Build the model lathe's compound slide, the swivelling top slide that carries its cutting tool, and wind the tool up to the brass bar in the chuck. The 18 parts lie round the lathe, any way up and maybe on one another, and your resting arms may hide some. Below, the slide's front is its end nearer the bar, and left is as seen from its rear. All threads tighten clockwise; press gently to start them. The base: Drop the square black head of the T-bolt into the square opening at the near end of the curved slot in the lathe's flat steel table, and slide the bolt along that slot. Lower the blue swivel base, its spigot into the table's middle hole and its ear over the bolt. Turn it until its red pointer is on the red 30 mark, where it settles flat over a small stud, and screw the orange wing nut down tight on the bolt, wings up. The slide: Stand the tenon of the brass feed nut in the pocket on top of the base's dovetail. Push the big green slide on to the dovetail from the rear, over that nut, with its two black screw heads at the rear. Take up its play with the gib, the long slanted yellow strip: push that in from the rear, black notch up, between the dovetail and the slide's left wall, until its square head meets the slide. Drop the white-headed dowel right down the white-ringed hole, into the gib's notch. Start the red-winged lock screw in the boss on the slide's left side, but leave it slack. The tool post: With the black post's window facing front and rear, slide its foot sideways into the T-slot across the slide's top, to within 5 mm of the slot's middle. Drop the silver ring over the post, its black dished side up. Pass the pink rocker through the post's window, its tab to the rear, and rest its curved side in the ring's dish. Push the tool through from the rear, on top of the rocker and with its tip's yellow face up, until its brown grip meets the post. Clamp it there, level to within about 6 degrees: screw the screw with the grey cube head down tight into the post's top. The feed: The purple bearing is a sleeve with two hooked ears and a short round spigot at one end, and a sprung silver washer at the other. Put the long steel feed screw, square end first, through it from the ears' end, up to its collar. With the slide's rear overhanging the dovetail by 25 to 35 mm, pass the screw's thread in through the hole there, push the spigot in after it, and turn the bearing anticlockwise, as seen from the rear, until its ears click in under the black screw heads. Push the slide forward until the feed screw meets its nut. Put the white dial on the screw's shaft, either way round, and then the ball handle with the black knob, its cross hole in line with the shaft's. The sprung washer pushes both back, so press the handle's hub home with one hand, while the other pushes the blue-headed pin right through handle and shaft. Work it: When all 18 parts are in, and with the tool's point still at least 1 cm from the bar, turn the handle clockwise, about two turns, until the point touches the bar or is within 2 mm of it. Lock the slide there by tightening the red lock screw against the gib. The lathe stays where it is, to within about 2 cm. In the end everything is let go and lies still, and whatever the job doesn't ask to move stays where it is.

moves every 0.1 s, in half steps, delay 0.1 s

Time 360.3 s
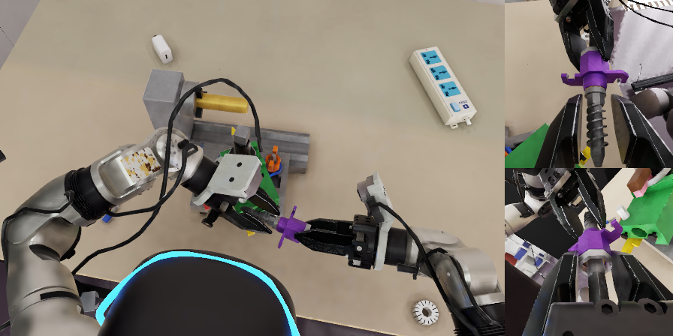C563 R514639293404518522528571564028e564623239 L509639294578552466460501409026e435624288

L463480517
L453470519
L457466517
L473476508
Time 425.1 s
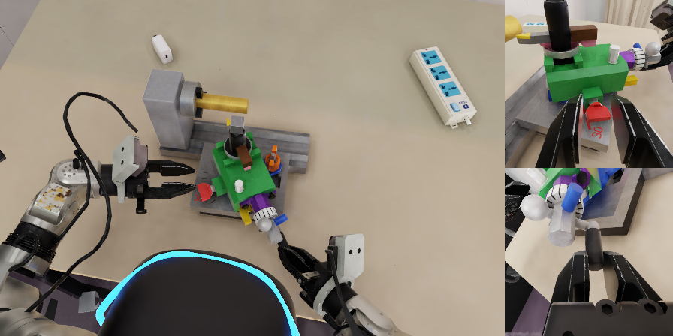C563 R511663294442535573572565526015e561633223 L479649317597522512513498401026e422637268

R498496500508504500490
R497498497506502501490
R498498499
R498496499
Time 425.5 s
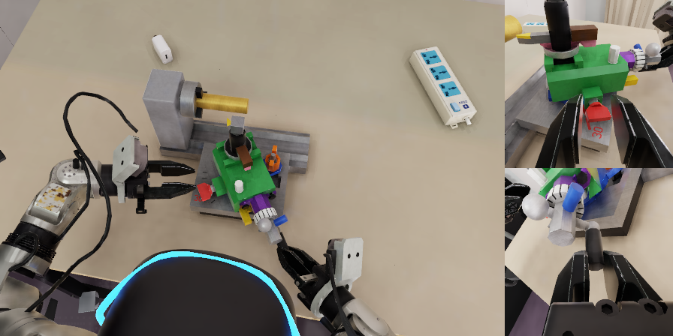C563 R511663294443534575572564526015e560633222 L479649317597522512513498401026e422637268

hold
hold
hold
hold
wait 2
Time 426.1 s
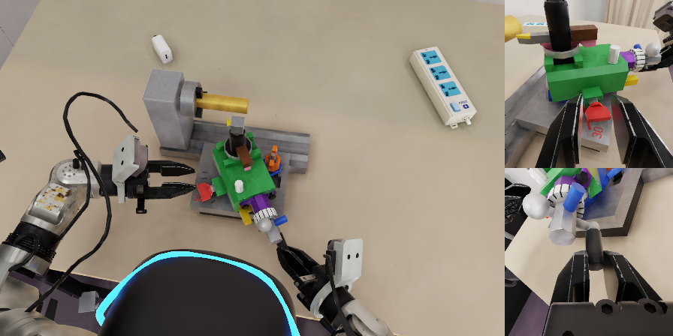C563 R511663294443533575572564526015e560634222 L479649317597522512513498401026e422637268

hold
R494500499
R487502499
R476502495
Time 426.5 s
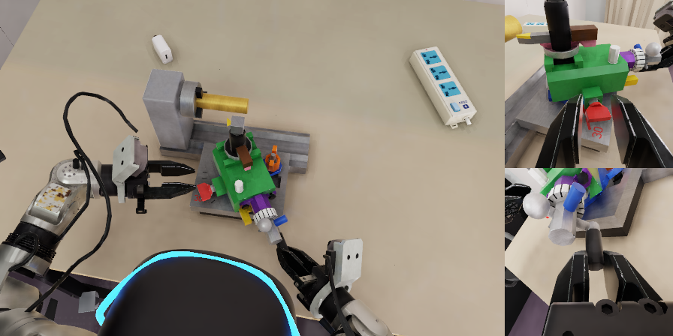C563 R511663294443533575572564526015e560634222 L479649317597522512513498401026e422637268

R472500494
R470492493
R470488493
R472480494
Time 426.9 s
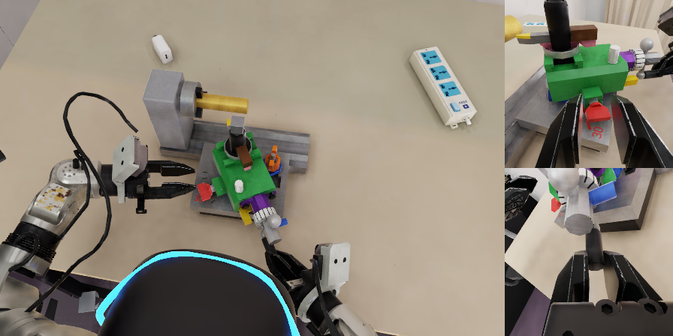C563 R506663293442533575572564527015e558636222 L479649317597522512513498401026e422637268

R474476496
R481470496
R485464499
R492466502
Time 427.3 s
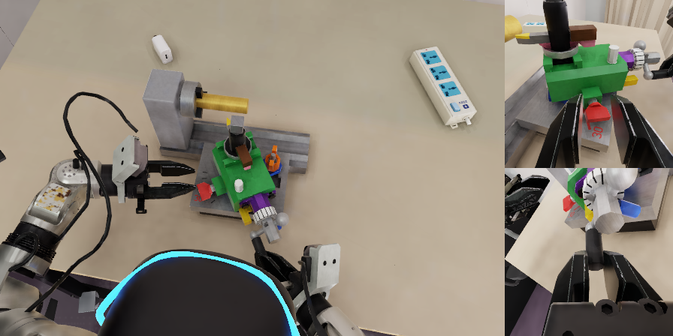C563 R502660291443533575572564527015e558637222 L479649317597522512513498401026e422637268

R497472505
R501482506
R501490506
R501494506
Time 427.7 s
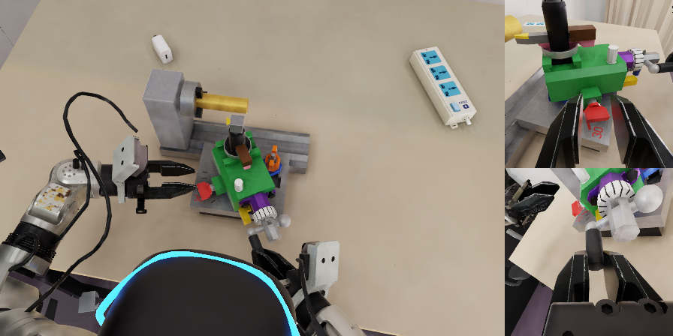C563 R501656291443533575572564527015e559636223 L479649317597522512513498401026e422637268

R501496506
R501496506
R501496506
R501496504
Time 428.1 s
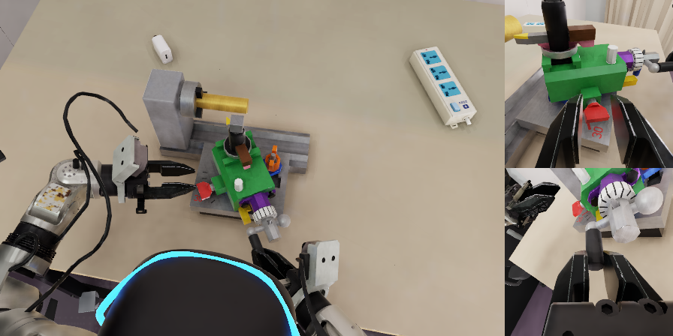C563 R501656291442533575572564527015e559636223 L479649317597522512513498401026e422637268

R503498503
hold
hold
hold
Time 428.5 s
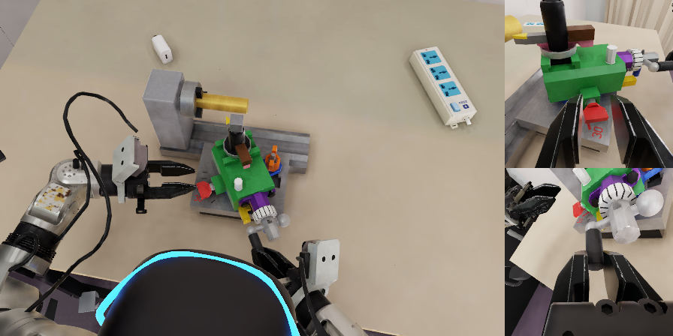C563 R501655291442533575572564527015e559636223 L479649317597522512513498401026e422637268

hold
R502494501
R503488503
R508478506
R512470507
R519468512
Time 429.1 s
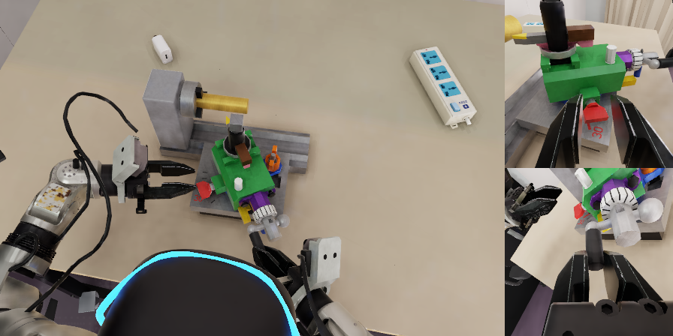C563 R502654292442533574572564528015e560634224 L479649317597522512513498401026e422637268

R526472512
R528480516
R533486517
R533496519
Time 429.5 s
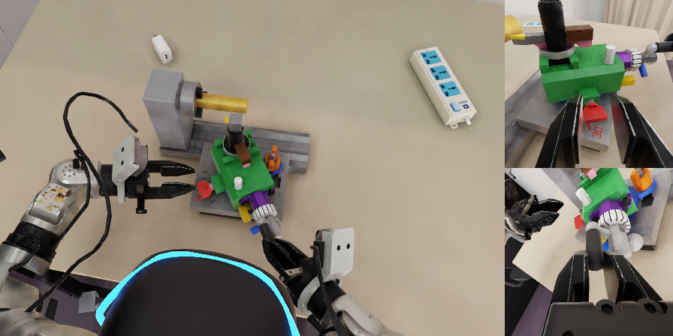C563 R506649294442533574572564528015e562630225 L479649317597522512513498401026e422637268

R536502520
R535514518
R538520520
R534530521500506498490
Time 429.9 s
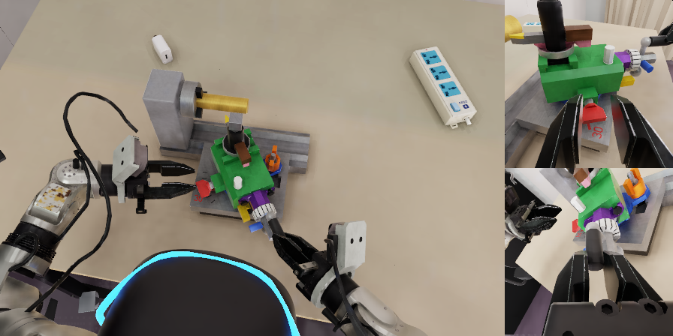C563 R509649295439531573570565530015e563628225 L479649317597522512513498401026e422637268

R531538519497508497490
R526548514497508495490
R507544502
R496540499
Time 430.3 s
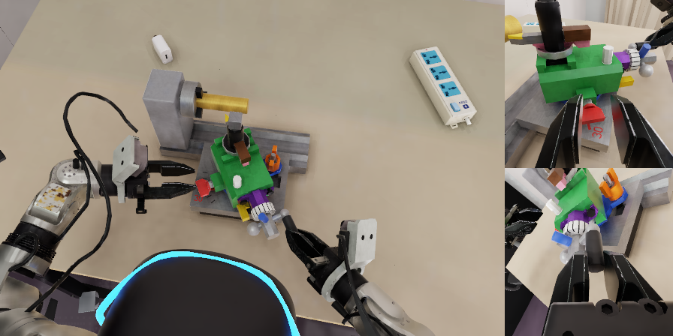C563 R514655298443532576572564527015e563629225 L479649317597522512513498401026e422637268

R489538498
R482534494
R478530493
R473524490
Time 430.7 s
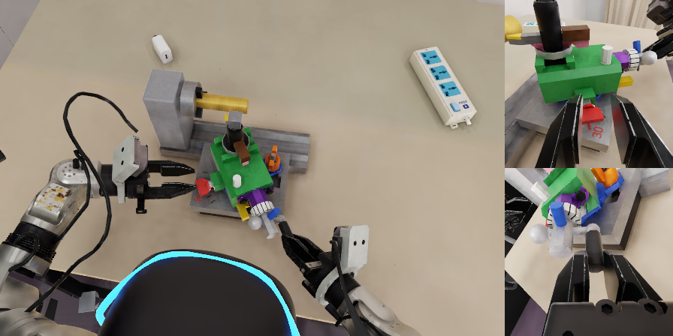C563 R513661298443533575572565526015e561633225 L479649317597522512513498401026e422637268

R471518490
R479510491
R480504493
R482502492e488516495
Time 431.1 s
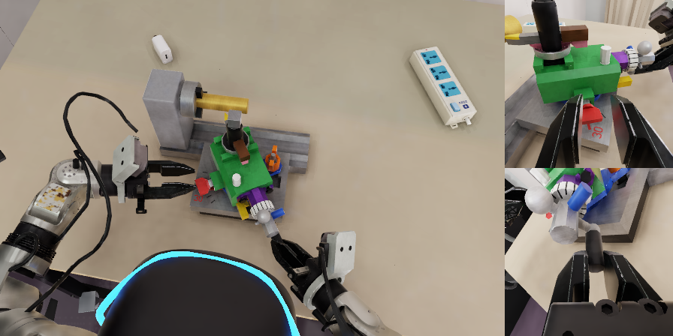C563 R509663297443532575572564527015e559636224 L479649317597522512513498401026e422637268

R477502491e488516493
R482500492
R484496494
R482494492
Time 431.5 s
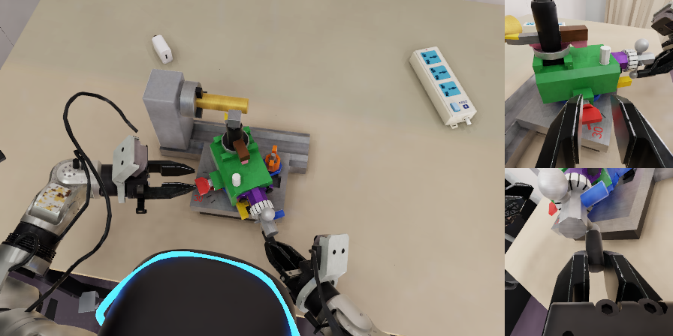C563 R506663296443533576572564526015e557638224 L479649317597522512513498401026e422637268

R482494492
R486496495
R491498496
R493498496
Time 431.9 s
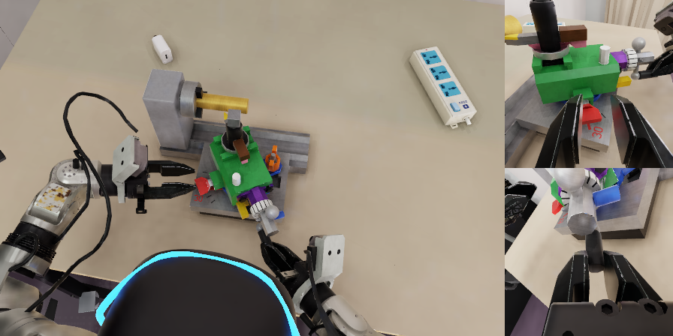C563 R505663296444533576572564526015e557639224 L479649317597522512513498401026e422637268

R493498496
R493498496
R495500497
hold
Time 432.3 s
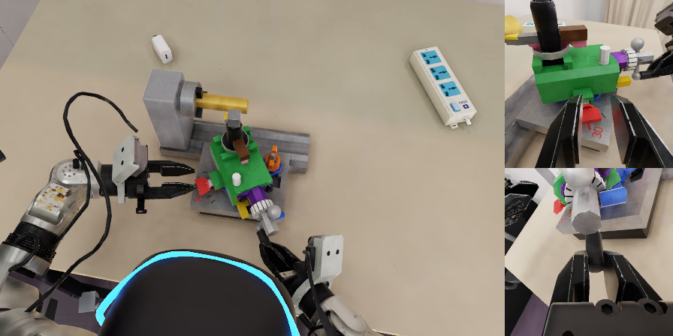C563 R504663296443532576572564527015e557639224 L479649317597522512513498401026e422637268

hold
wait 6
R495498497
R491494496
R484486494
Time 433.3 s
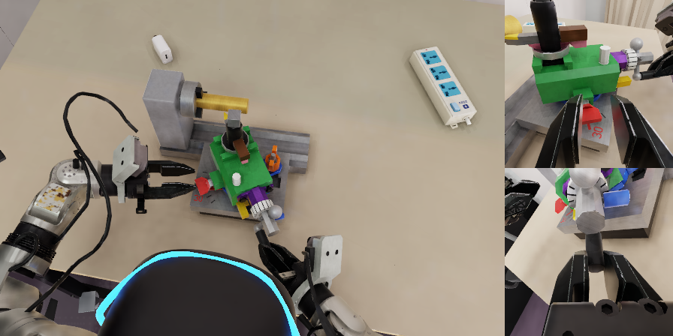C563 R504662295443532575572564527015e557639224 L479649317597522512513498401026e422637268

R478480493
R480474494
R483470496
R491468498
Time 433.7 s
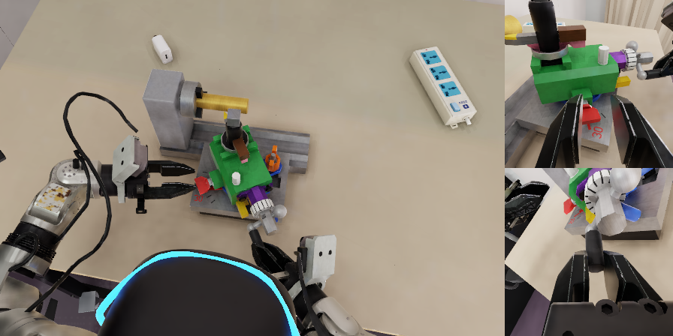C563 R501659295443532576573563527015e557639225 L479649317597522512513498401026e422637268

R496466499
R505466503
R510466506
R516468508
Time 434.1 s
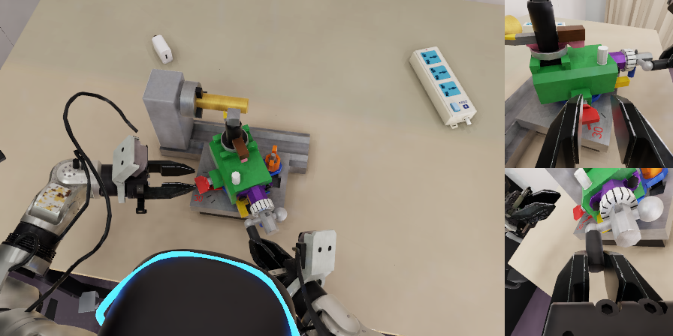C563 R501653295443533575573563528015e558637226 L479649317597522512513498401026e422637268

R519472512
R521480509
R519488510
R514494507
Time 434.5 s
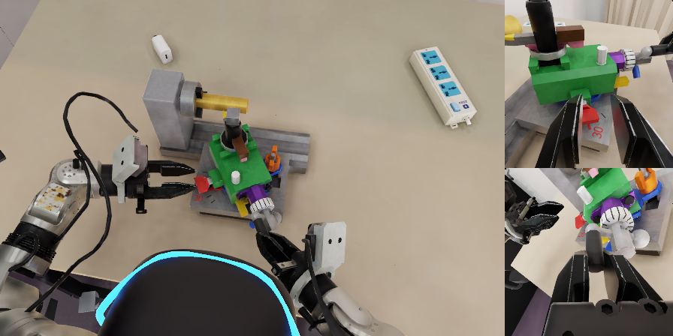C563 R503650296443532575572563528015e560635227 L479649317597522512513498401026e422637268

R507498504
R505498505
R505498505
R505498503
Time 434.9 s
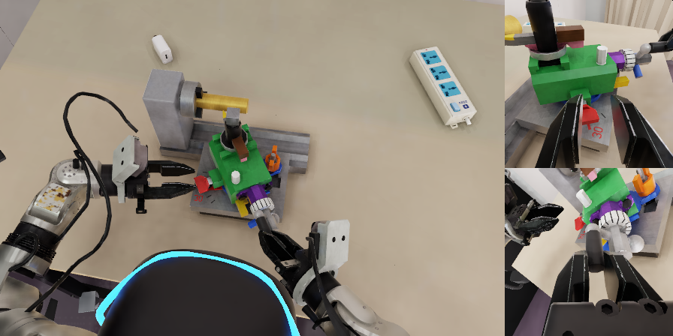C563 R504650296442532575572564528015e560634227 L479649317597522512513498401026e422637268

R505498503
R505500503
hold
hold
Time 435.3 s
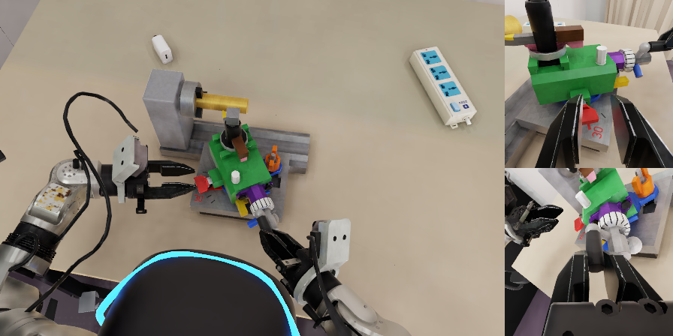C563 R504649297443532575572564528015e560634227 L479649317597522512513498401026e422637268

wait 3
R504500501
R507498502
R512498505
R514498507
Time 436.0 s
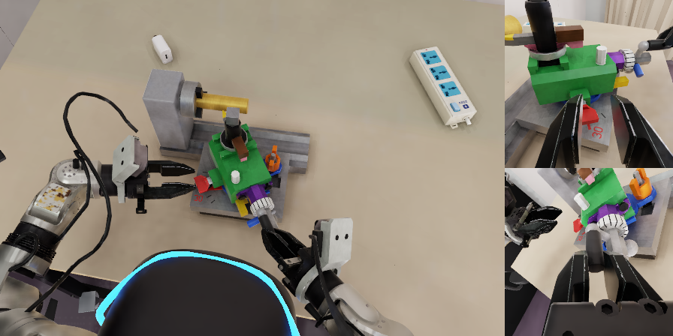C563 R505649297443532575572564528015e561633227 L479649317597522512513498401026e422637268

R512498505
R510500506
R507504502
R504504501
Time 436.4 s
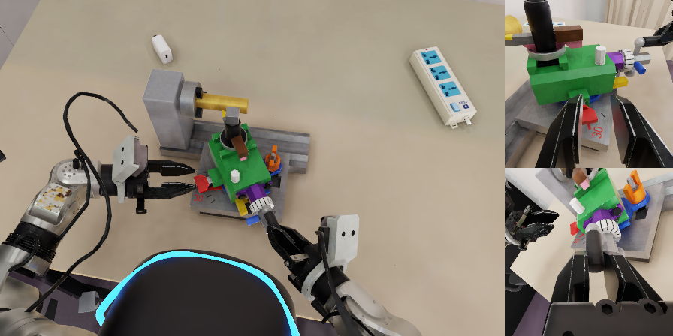C563 R507649298443532576572564527015e562632227 L479649317597522512513498401026e422637268

R504502501
hold
hold
hold
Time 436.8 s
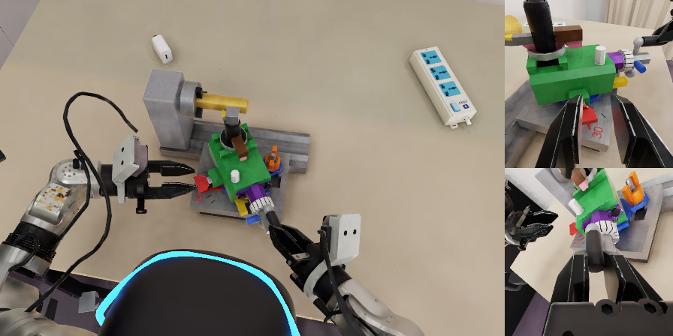C563 R508649298443532576572563528015e562631227 L479649317597522512513498401026e422637268

hold
R500502498498500500516 L499506502480496493489
R500502498500500500516 L497512503457490484489
R507490476500498500513 L497514503436484474494
R514478454 L499512502431482469500
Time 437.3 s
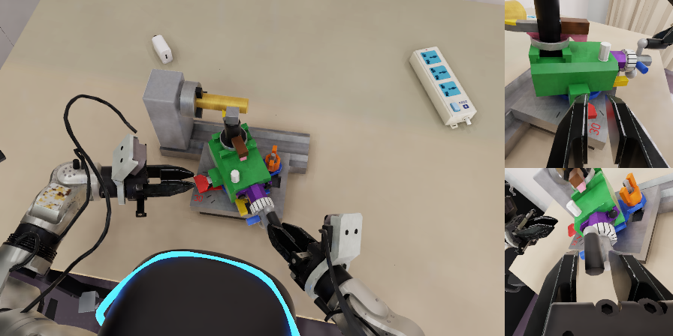C563 R509649298444533576573563527028e562630226 L478651318597519513516484403016e422637267

R517466441 L497514503427480468500
R513456443 L497514503427480468500
R504464466503498503500 L497512503427480468500
R495474487505498505500 L496512501427480468500
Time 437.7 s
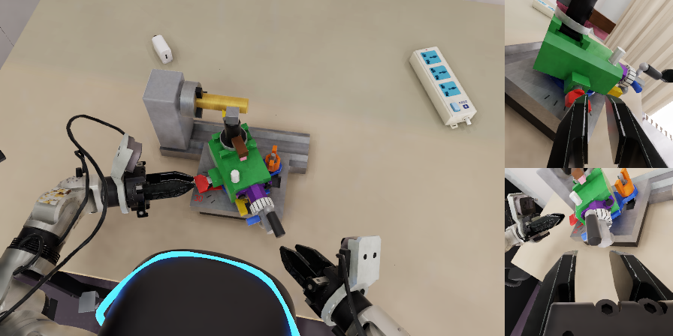C563 R513646289444535575574563525029e564621218 L478654319598509519521443420016e423639267

R491486498503498505500e497510495 L496514501427480468500
R495498497 L495514503429482468500
R495502495 L497512503429482468500
R497504495 L495512503429480468500
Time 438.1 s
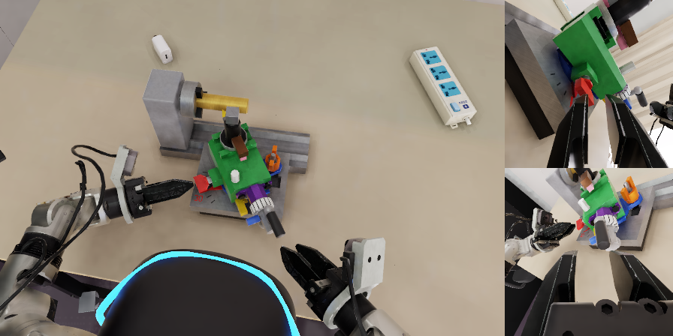C563 R512643289443532576572563527029e564620216 L476658320595503530516410459016e424642265

R497504497 L498508500435482470500
R497502497 L498506500444486472500
R497502497 L500500500465492482500
L500496500483496488500e514514497
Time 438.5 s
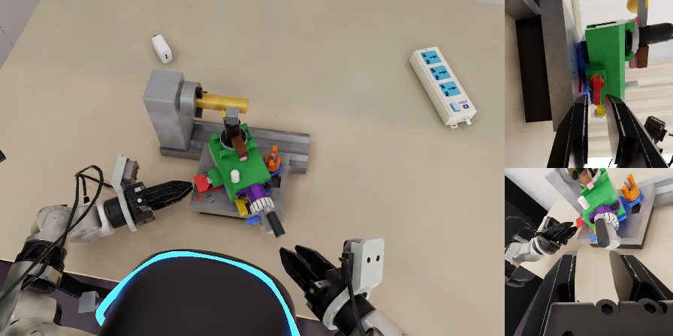C563 R512643288443532575572564527029e564620216 L476660320592502538507401489016e426644264

L501496498494500493500e512512497
hold
hold
hold
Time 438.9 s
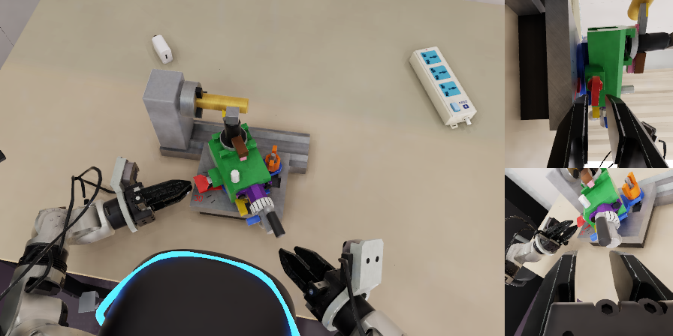C563 R512643288443533575572564527029e564620216 L475660321592501540504400493016e427645264

hold
hold
hold
hold
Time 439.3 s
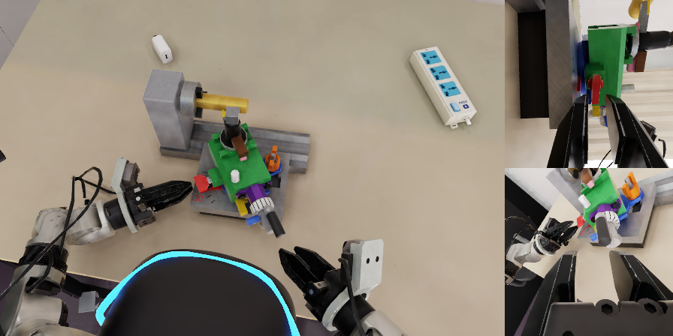C563 R512643288443533575572564527029e564620216 L476660320592500539503400494016e427645264

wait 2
L509500504502498500500
L520500507504498499500
L525500510
L526498512
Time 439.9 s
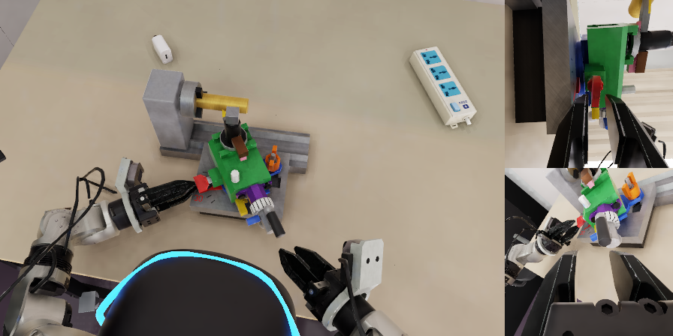C563 R512643288443533575572564527029e564620216 L478659321592498540501400493016e429647264

L514502507e519512504
L507502502e515510501
L498502500500500502485
L497504503501500504485
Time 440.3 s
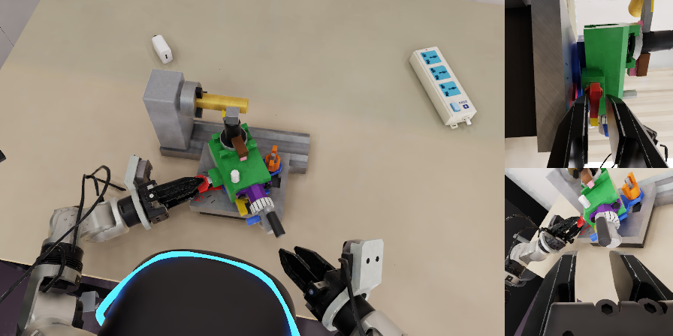C563 R512643288443533575572564527029e564620216 L480660322592499540502400493007e431648265

L498500500502500501494
L498500500502500501494
L500498500502500501494
L500500500525500510494
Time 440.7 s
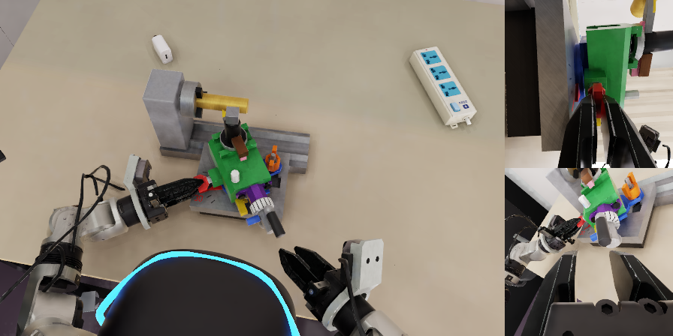C563 R512643288443533575572564527029e564620216 L480660322592499539502400492006e431648264

L500500500550498521494
L500500500578498535494
L500498502594498541494
L500498502603498545494
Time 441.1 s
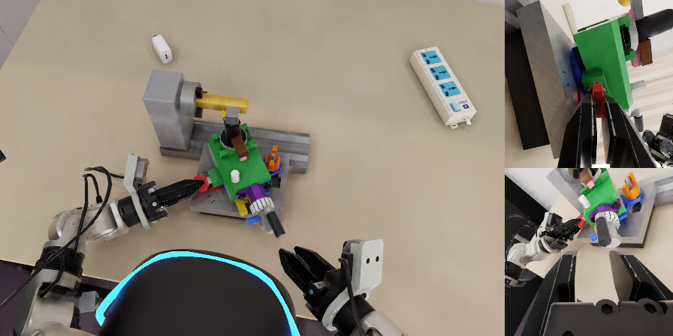C563 R512643288443533575572564527029e564620216 L481660322592499540515408463007e431648263

L500498502606498547494
L500498502608498546494
L500498500608498548494
L502498500608498548494
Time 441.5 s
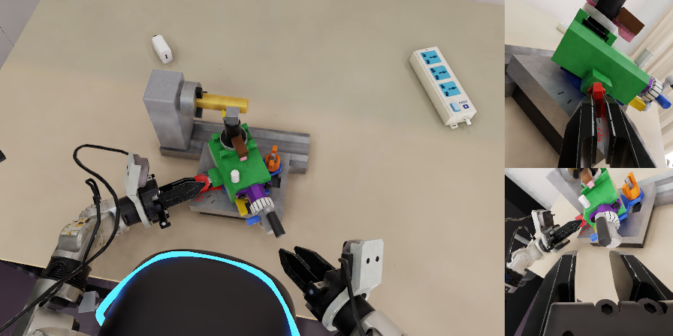C563 R512643288443533575572564527029e564620216 L481659322592499539534452419006e431650260

L502498500608496546494
L502498500608498546494
L502498500608498546494
L502498500606498547494
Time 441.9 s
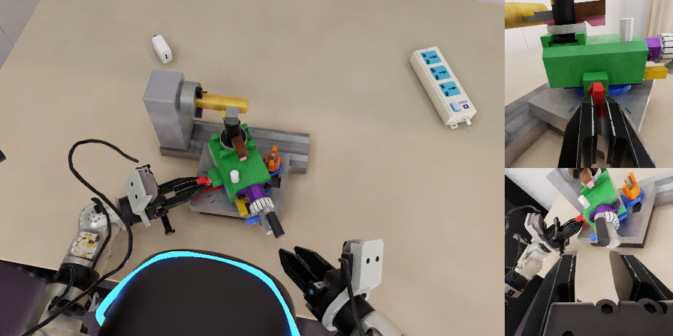C563 R512643288443533575572564527029e564620216 L481659322592500540539518410006e433651259

L503500497606498547494
L503500497605498545494
L503500497605498545494
L501502498603500543494
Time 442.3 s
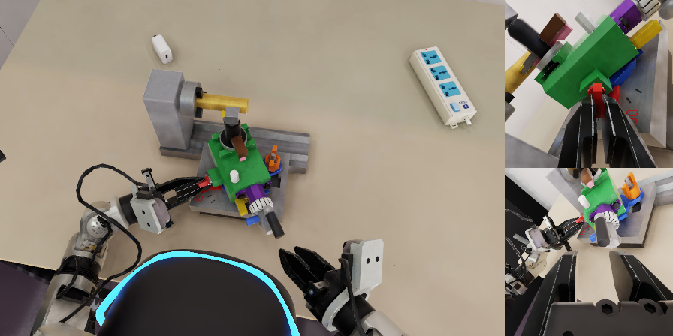C563 R512643288443533575572564527029e564620216 L482659321591501540525577441007e436651263

L502502500601500544494
L502504500597500545493
L504504499597500547493
L503504497584500542492
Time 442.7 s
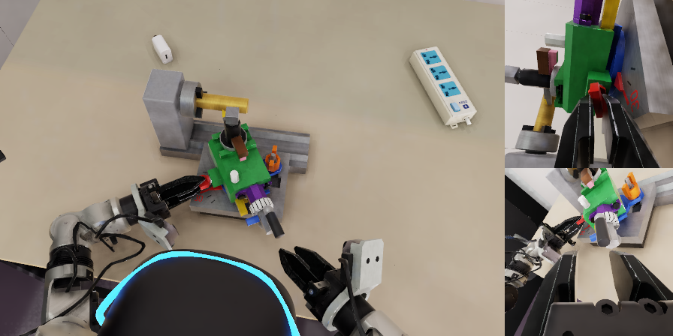C563 R512643288443533575572564527029e564620216 L482659321591499541504600496010e437651265

L504504499568500535491
L504504499540500521490e479492491
L504504499519500510490e483492496
L504504499505500503490
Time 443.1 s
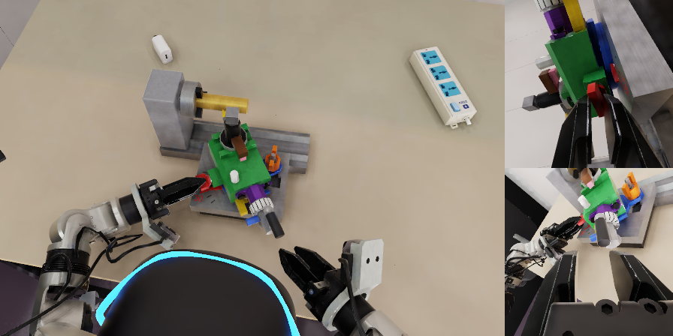C563 R512643288443533575572564527029e564620216 L482660321591499541487594531012e434651263

L502504500
L502504500
L502504500
L502504500
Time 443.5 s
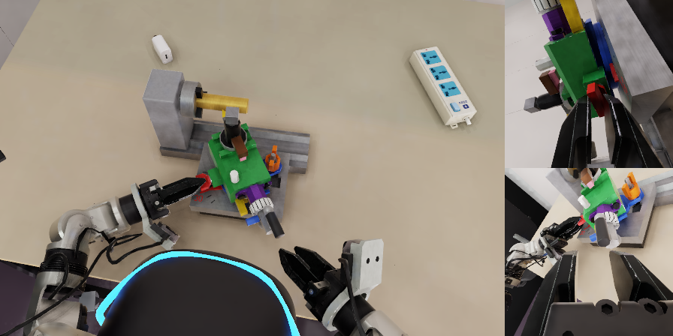C563 R512643288443533575572564527029e564620216 L482660321591499541486594532012e433650263

L502504500
L502502500
hold
L504502499
hold
L502502500
L502502500500500502514
L502502500
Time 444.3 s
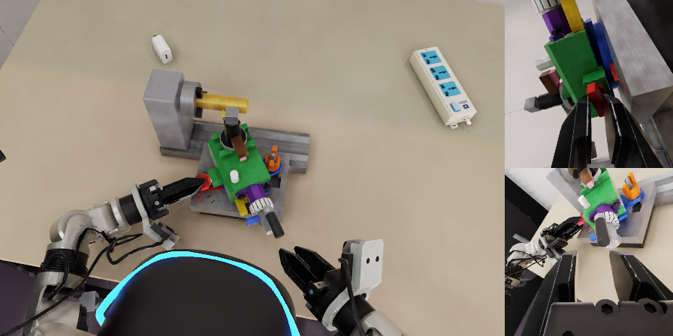C563 R512643288443533575572564527029e564620216 L482660321591499541486594532014e433650263

hold
L501508496496502501493
L501508496496502501492
L501506496496502501495
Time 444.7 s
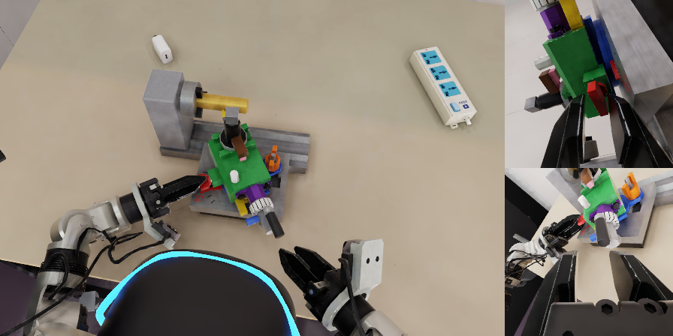C563 R512643288443533575572564527029e564620216 L482660322591499542485593533019e433650263

L501502496
hold
hold
L479502489
